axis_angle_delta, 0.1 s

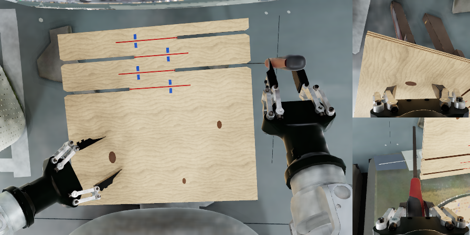R 518 -234 322, 71 12 -70, -2 99 15, 29. L 364 63 222, 26 -59 -76, 92 40 0, 65. Camera 529 -159 954, -13 13 -98, -4 -99 -12

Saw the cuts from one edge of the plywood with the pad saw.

right position: -0.1 3.0 -0.4; rotation: 0.69 0.28 0.67 0.3; gripper: 0.0
left position: -0.6 1.0 -1.5; rotation: 0.89 0.45 0.00 1.8; gripper: 6.5
